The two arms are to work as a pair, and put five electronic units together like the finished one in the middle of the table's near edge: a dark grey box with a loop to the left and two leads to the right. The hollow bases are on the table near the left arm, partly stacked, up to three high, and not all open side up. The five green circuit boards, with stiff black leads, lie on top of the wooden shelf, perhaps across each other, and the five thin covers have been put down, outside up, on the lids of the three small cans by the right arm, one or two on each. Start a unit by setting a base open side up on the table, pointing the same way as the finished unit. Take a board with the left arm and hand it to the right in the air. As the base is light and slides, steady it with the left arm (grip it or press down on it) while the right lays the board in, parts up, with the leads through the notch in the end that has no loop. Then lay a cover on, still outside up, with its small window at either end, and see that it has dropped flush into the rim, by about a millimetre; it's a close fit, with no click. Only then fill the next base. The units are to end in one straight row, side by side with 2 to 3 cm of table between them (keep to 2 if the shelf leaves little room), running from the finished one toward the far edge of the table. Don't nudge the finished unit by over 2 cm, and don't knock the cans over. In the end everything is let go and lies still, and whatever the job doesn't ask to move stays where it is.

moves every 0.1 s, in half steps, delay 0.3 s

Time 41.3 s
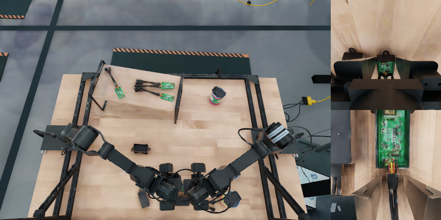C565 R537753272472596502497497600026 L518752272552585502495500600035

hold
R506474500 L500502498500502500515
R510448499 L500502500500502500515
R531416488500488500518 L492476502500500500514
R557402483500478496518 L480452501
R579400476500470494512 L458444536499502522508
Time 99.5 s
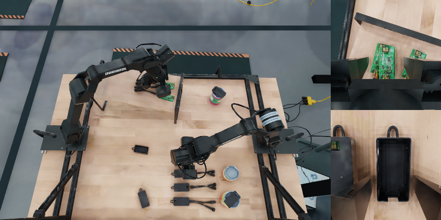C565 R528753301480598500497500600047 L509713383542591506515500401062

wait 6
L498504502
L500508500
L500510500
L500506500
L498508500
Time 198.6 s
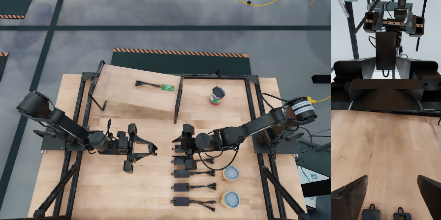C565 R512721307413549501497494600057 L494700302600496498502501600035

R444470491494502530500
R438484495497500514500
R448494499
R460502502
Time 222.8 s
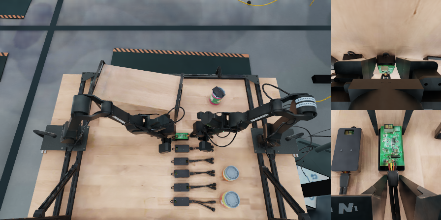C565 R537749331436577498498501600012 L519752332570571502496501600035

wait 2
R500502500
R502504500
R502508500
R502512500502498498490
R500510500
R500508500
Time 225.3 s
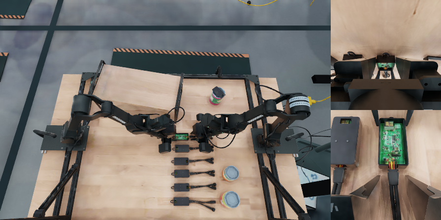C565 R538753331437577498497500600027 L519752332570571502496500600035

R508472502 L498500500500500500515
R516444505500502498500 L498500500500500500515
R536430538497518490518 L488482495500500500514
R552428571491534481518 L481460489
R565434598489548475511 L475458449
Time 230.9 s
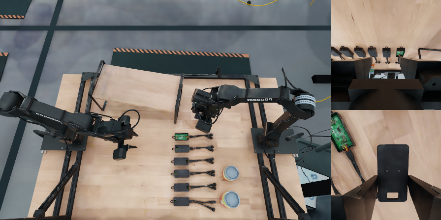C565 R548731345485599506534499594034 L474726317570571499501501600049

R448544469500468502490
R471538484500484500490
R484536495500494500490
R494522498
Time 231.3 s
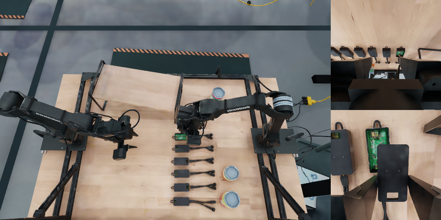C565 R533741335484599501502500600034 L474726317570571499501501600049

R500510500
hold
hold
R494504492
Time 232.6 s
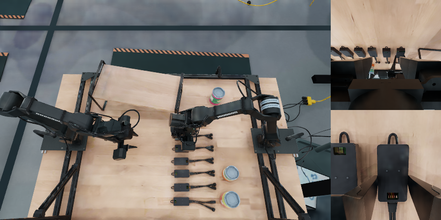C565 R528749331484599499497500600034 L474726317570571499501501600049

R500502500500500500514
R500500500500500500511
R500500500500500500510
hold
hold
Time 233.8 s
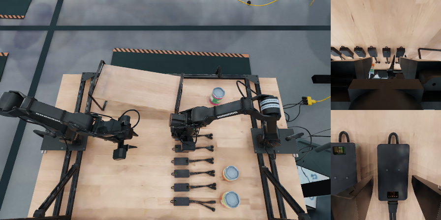C565 R528750331484599499497500600044 L474726317570571499501501600049

hold
hold
R500500500500500500486
R500500500500502500486
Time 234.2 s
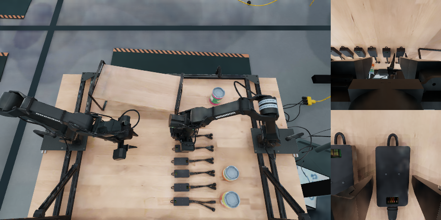C565 R527752331484599499497500600044 L474726317570571499501501600049

R500500500500500500491
R500500502500500500495
R500500500500500500509
R500500498500500500509
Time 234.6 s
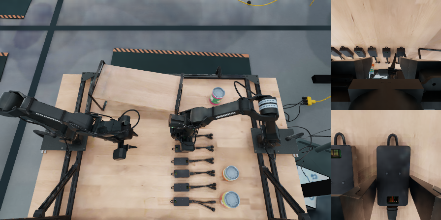C565 R527752331484599499498500600036 L474726317570571499501501600049

R500500502500500500507
hold
hold
hold
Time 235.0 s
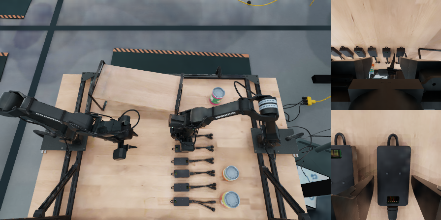C565 R527752331484599499498500600043 L474726317570571499501501600049

R500478500
R504456500
R528432492
R555424487
R571426482
R579432480
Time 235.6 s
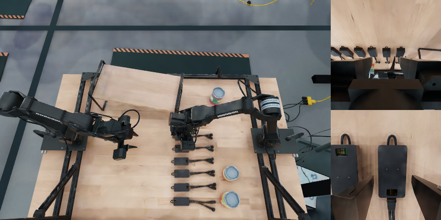C565 R528746331484599499498500600043 L474726317570571499501501600049

R569444482
R559452487
R543464490
R532472492
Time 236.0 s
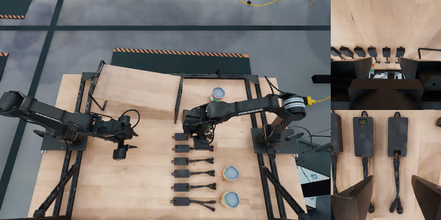C565 R541731328483599499497500600043 L474726317570571499501501600049

R516486495
R506494498
hold
hold
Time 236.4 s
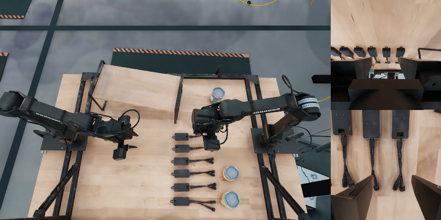C565 R549724326483599500497500600043 L474726317570571499501501600049

hold
hold
hold
hold
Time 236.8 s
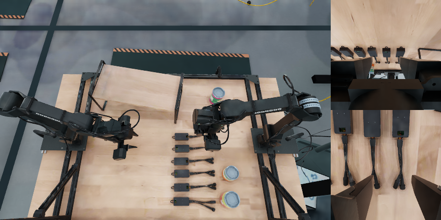C565 R549724326483599500497500600043 L474726317570571499501501600049

hold
hold
hold
hold
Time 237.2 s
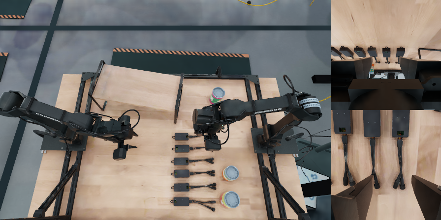C565 R549724326483599500497500600043 L474726317570571499501501600049

hold
hold
hold
hold
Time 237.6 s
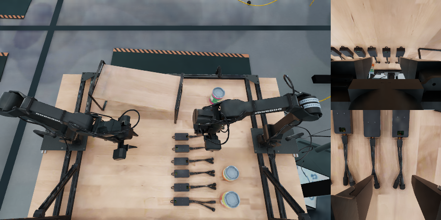C565 R549724326483599500497500600043 L474726317570571499501501600049

done
